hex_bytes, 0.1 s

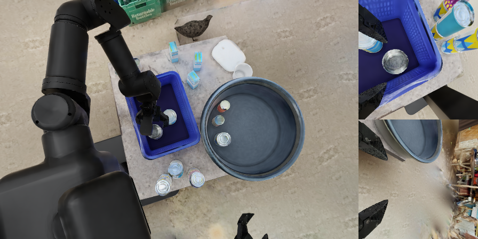R 363 908 -334, 68 59 42, 53 -1 -85, 95. L -124 1004 83, -3 93 -38, -100 1 10, 95. Camera 1113, 1 99 12, 100 -1 0

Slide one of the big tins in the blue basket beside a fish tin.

8008008008008008000008108018257E87E3835000
